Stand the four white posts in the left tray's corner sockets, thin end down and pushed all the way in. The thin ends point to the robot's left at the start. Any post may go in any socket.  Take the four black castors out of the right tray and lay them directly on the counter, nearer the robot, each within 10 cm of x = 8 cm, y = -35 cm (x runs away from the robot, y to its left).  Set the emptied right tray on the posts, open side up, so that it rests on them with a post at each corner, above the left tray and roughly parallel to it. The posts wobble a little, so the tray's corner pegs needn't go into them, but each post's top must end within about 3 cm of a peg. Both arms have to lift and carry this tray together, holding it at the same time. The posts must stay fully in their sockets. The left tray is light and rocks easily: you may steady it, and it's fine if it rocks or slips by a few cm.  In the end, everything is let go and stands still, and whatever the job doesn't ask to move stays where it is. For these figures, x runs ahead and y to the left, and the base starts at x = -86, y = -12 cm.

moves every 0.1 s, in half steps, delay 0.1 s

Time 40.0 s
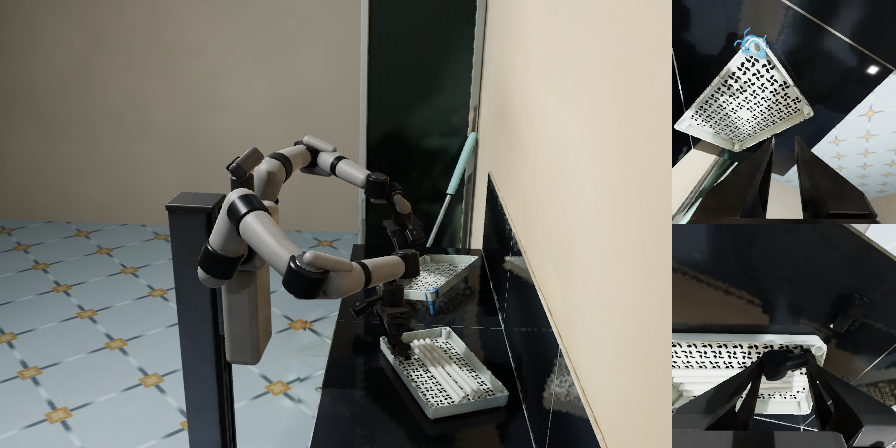C520 R532717628500600500470500595053e484645567 L549693712505599513405509469025e477626747

R441510510
R468528505
R488544502
R500550500
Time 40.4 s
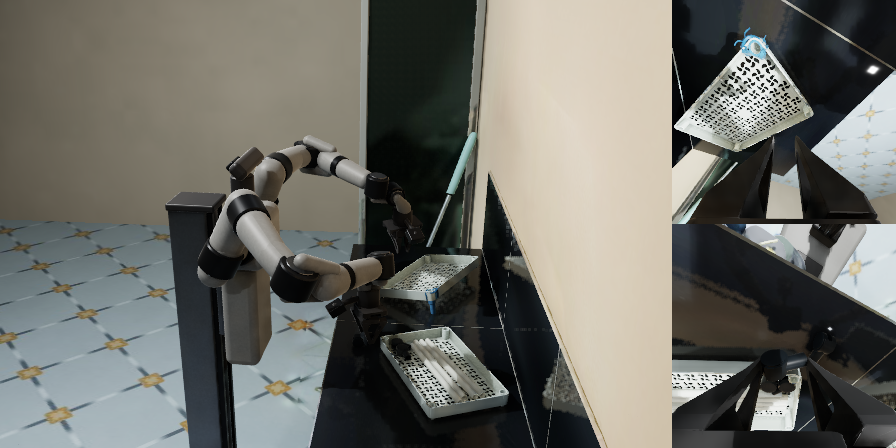C520 R520721631500600500469500595053e479646563 L549693712505599513405509469025e477626747

R502550502
R505536503
R503524506
R505508505
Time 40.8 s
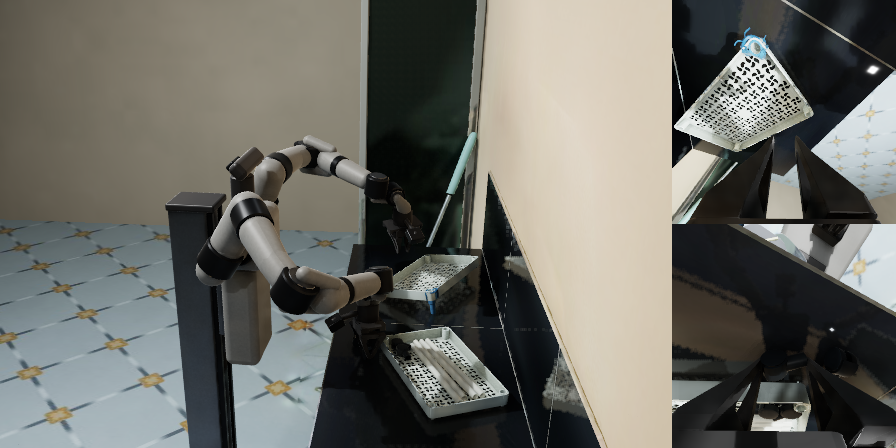C520 R520730630499600499470500595053e479651562 L549693712505599513405509469025e477626747

R507502503
R507498503
R507498503
R507498503
R507498503
R507498503
R507498503
